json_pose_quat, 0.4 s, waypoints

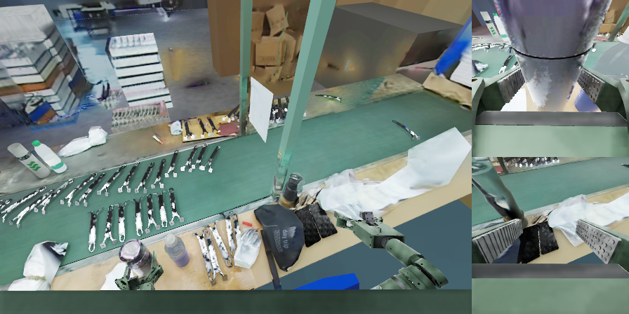R 491 -426 215, 75 -1 -66, -2 -100 0, 85. L 351 339 159, 89 29 -36, 31 -95 0, 74. Base. Camera 114 1 938, 68 0 -73, 0 -100 0
{"right": {"position": [0.491, -0.426, 0.215], "rotation": [0.003, 0.910, -0.009, 0.415], "gripper": 0.085}, "left": {"position": [0.351, 0.339, 0.159], "rotation": [0.089, -0.815, -0.127, -0.558], "gripper": 0.074}, "base": [0.000, 0.000, 0.000]}

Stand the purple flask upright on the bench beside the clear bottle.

{"right": {"position": [0.491, -0.426, 0.214]}, "left": {"position": [0.350, 0.339, 0.140], "rotation": [0.091, -0.815, -0.126, -0.558], "gripper": 0.033}, "base": [0.000, 0.000, 0.001]}
